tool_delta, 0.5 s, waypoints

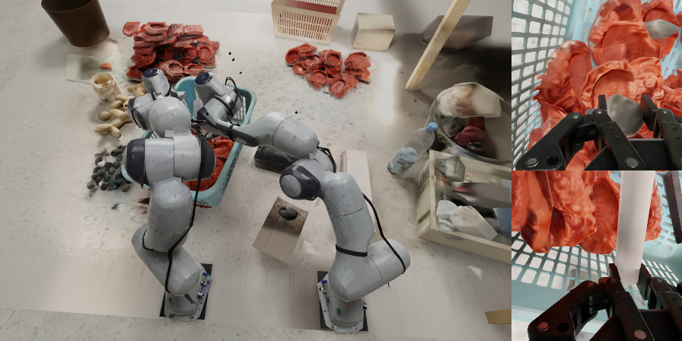R -141 950 818, 12 98 14, -7 -13 99, 24. L -367 966 812, 1 100 1, 100 -1 -3, 40. Camera 1167, -1 85 53, 100 1 0

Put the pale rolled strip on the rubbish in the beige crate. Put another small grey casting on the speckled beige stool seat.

R499498498500500500476 L497500487500499499460
